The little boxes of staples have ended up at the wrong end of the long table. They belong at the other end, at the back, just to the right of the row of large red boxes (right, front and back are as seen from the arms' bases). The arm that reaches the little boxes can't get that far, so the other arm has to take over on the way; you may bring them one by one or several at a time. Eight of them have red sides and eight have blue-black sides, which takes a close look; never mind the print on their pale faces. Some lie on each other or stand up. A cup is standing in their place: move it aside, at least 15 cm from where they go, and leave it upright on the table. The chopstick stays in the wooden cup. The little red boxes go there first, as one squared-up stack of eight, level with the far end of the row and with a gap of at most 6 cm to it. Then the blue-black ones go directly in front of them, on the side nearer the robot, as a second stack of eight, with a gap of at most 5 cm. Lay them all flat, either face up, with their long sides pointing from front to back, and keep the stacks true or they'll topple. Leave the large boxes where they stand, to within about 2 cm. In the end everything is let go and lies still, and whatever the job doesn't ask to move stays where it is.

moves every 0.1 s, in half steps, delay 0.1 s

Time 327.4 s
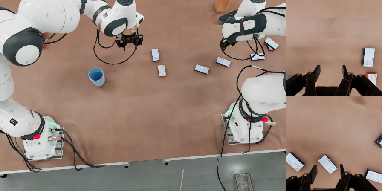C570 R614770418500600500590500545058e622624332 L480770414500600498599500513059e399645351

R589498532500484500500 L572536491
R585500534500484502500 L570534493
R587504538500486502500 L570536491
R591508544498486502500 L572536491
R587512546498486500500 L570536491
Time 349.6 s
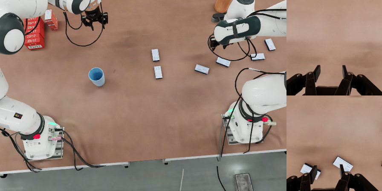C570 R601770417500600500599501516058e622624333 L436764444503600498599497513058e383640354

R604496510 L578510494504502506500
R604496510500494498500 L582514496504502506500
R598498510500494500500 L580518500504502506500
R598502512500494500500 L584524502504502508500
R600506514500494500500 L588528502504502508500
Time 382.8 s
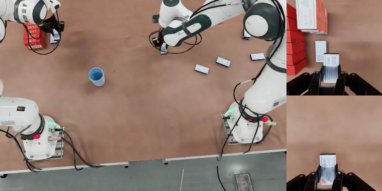C570 R523783425497600498599504515035e598642372 L369779445496600498599504514034e366638354

R436538513504504492490 L456526525504502492490
R448536513504504492490 L468522519504502492490
R458530515506504492490 L476516516504502492490
R472524517506504492490 L484510512504502492490
R484520516506504492490 L492512510504502492490
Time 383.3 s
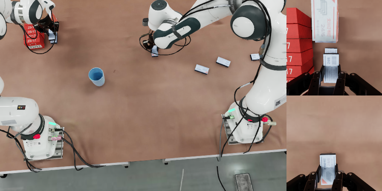C570 R511789424497600497599504514035e591648376 L361784449496600498599504514034e364642359

R492518514506504492490 L496514506504502492490
R498516514506502492490 L500516504504502492490
R500516512506502492490 L500518504504502492490
R500516512506502492490 L498518504504502492490
R500518512506502492490 L498516504504502492490
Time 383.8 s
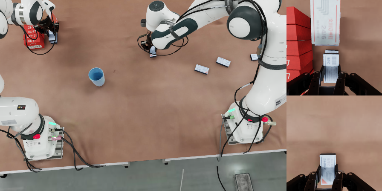C570 R509791424497600497599504513035e590650377 L360787449496600498599504514034e363643361

R498516512506502492490 L498512504504502492490
R500514512508502492490 L498506504504502492490
R500510512508502494490 L498500504504502492490
R502508512508504494490 L498498502504502492490
R500508512506504494490 L500496502504502492490
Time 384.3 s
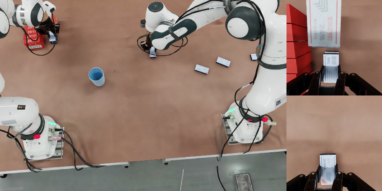C570 R509792424497600497599503514035e589652378 L360790450497600498599504514034e363645363

R502508512506502494490 L500496500502502492490
R500506510506502494490 L502496498
R500506506 L504498496
L506498496
L508498496
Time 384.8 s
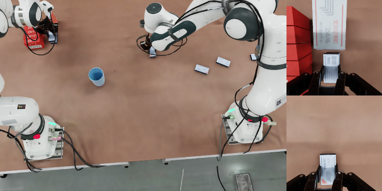C570 R509793426500600500599500513035e588652378 L359790450500600499599500513034e362645363

L506498496
L502498496
L500498496
L498498494
L498498494
L498498494
L500498496
L500496498
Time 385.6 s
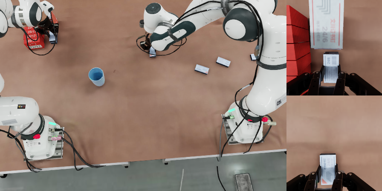C570 R509793426501600500599499512035e587653378 L359790450500600499599500513034e362645363

L500496498
L500496498
hold
hold
hold
hold
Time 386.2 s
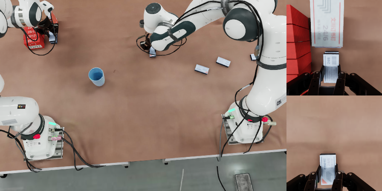C570 R509793426501600500599499512035e587653378 L359789450500600499599500513034e362644362

hold
R500502498 L502504500
R500506498 L502508498
R500506498 L502508498
R500506498 L502506498
R500506498500500502524 L500504500500500502516
R500506498500500502524 L500504502500500502516
R502478498500500502524 L500460502500500502516
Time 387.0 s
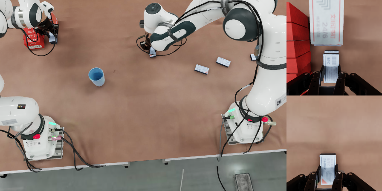C570 R509793426501600500599499512039e587652378 L360790449500600499599500513036e362644362

R506452498500500502515 L500420502500500502512
R536420497500490502500 L510396498
R570394493498478500500 L522388492
R596394486498470500500 L544410485498500500508
R608404480498470500500 L560438479498500502508
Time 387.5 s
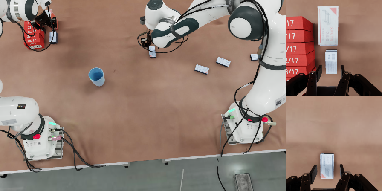C570 R512786428500600501598499518058e591648376 L361776450501600501599499512050e363639356

R605420472496472500500 L572462477496498502508
R603438466496472500500 L582482476496494502500
R601450466496472502500 L588490478496494502500
R595458468496474502500 L584494480496494502500
R597466472496474502500 L586494480496494504500
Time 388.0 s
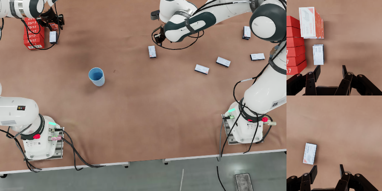C570 R530774428502600501593498536058e603637367 L375769448502600501599498510058e366635349

R597470474498474504500 L586494480496494504500
R592474476498476504500 L580494480496494504500
R594478476500476506500 L582496480498494504500
R596480478500474506500 L582496480498494504500
R592482478500476506500 L578496482498496506500
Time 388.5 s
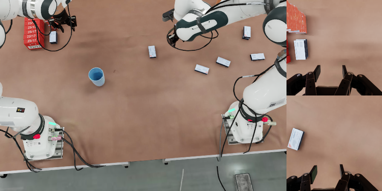C570 R545771426503600499587498549058e609632360 L391769445502600501599498510058e370635349

R594482480502476506500 L580498484498496506500
R596484482502474506500 L582498484498496506500
R592484484502476506500 L576498488498496506500
R596484486502476506500 L578498490498496508500
R598484486502476506500 L582500494498494508500
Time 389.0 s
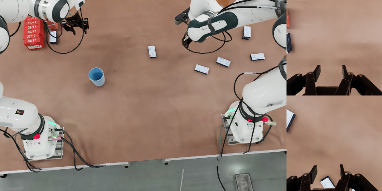C570 R564771424502600498577499564058e614628352 L410769440503600500599497510058e374635348

R592484488504476506500 L578500500498494508500
R594484488504476506500 L582502504500496508500
R596484488504476506500 L584506506500496508500
R590484488504478506500 L580510508500496510500
R592484488504476506500 L584512508498496510500
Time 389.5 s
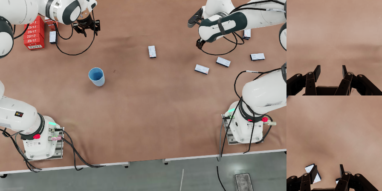C570 R579771423502600498566500575058e617626346 L425767436504600500599496511058e378635347

R594486488504476506500 L588514510498496510500
R590486488504476506500 L584514512498496510500
R592490488504476506500 L586518512500496510500
R592492488504476506500 L588520512500496510500
R586494488504478506500 L584520512500496508500
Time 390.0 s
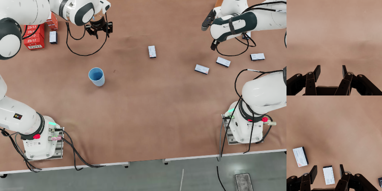C570 R598771422503600498552501585058e621625341 L443767433504600500599496511058e384638349

R588498488504476506500 L586524512500496508500
R590500490506476506500 L588526512500496510500
R588502490506476506500 L582528512500496510500
R592506490506476504500 L586532512502496510500
R594508490506474504500 L590536512502496510500
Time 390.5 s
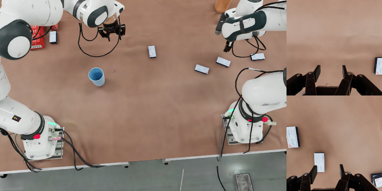C570 R614774421501600498539502592058e624624340 L459769430504600499599496511058e390642353

R590508490506474502500 L584538512502496510500
R590514492504474502500 L586542512502496510500
R592518492504472502500 L588544514502496508500
R586522494504474502500 L584544514502496508500
R590530494504474500500 L586546514502496510500
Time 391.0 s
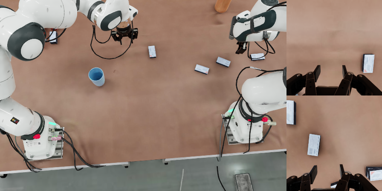C570 R630776419500600499524501597058e627624341 L475774427504600498599496511058e398648356

R592534494502472500500 L588548514502496510500
R588536494502474500500 L584546514504494510500
R590536494502474500500 L586548514504494510500
R592536498502474500500 L586550514504494510500
R590532500502474500500 L582548516504494510500
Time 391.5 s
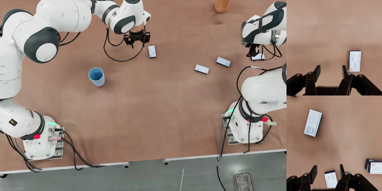C570 R644781418500600499510501600058e630625346 L490779425504600498599496510058e406656359

R566522505502482500500 L558540521506496510500
R558520507502486500500 L548540523506496510500
R548518509502488502500 L538536523506494510500
R546518509502488502500 L534534523506494510500
R546516509502490502500 L530532523506494510500
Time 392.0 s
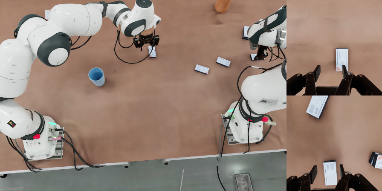C570 R656786416501600499496501600058e633627352 L503784423504600497599496510058e413665360

R542516509504492502500 L526532521506494510500
R536514509504494502500 L522530522506494510500
R532512507504494502500 L518530522508494510500
R526512507 L512532522508494510500
R522514508 L506534522508494512500
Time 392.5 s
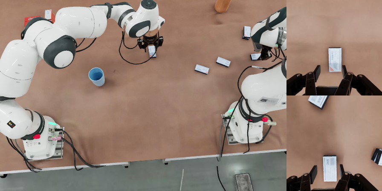C570 R661789416500600499490501600058e635628356 L508786422505600496599496510058e416670361

R520516508 L504536522506494512500
R516514510 L500532524506494512500
R514510510 L498526524508494510500
R512506510 L496522524508494510500
R510502510 L494518522508494510500
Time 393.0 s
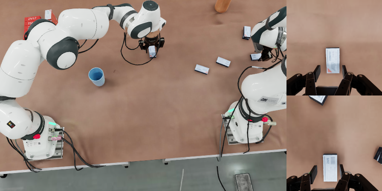C570 R663791416500600499490501599058e636629359 L509788422504600496599496510058e417673361

R510500510 L496518524508494510500
R508500508 L494518522508494510500
R506500504 L498516520506496508500
L502510514504498506500
L504504510
